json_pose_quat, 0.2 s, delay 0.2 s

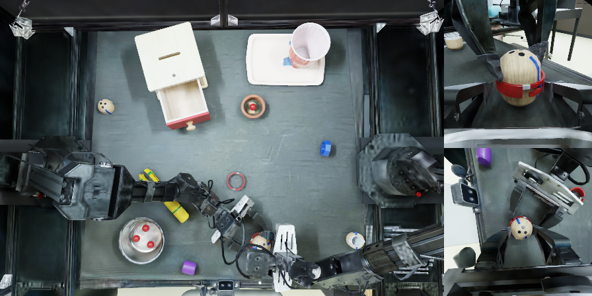R -195 -97 53, 5 47 -88, 100 -9 1, 47. L -189 -93 27, -63 -77 -13, -77 63 -1, 63. Camera 3 -6 849, 8 1 -100, 0 -100 -1
{"right": {"position": [-0.195, -0.097, 0.053], "rotation": [0.160, -0.716, -0.655, -0.182], "gripper": 0.047}, "left": {"position": [-0.189, -0.093, 0.027], "rotation": [0.593, 0.319, -0.682, 0.285], "gripper": 0.063}}

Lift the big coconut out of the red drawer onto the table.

{"right": {"position": [-0.193, -0.099, 0.050], "rotation": [0.158, -0.717, -0.654, -0.180], "gripper": 0.004}, "left": {"position": [-0.189, -0.096, 0.023], "rotation": [0.596, 0.325, -0.679, 0.281]}}
